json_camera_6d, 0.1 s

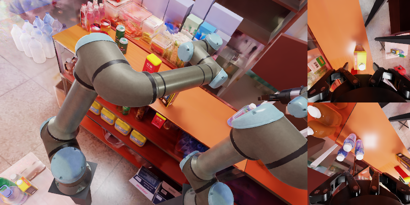R 615 -19 1006, -28 6 96, -96 -5 -28, 63. L 143 -133 1022, -37 42 83, -73 42 -54, 87. Camera 1730, 26 -55 -79
{"right": {"position": [0.615, -0.019, 1.006], "rotation": [-0.029, 0.997, -0.072, -0.959, -0.048, -0.278], "gripper": 0.063}, "left": {"position": [0.143, -0.133, 1.022], "rotation": [0.575, 0.803, -0.154, -0.732, 0.421, -0.536], "gripper": 0.087}}

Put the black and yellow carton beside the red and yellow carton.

{"right": {"position": [0.615, -0.019, 1.006], "rotation": [-0.030, 0.997, -0.074, -0.959, -0.049, -0.278], "gripper": 0.063}, "left": {"position": [0.143, -0.132, 1.024], "rotation": [0.576, 0.803, -0.155, -0.731, 0.420, -0.538], "gripper": 0.088}}
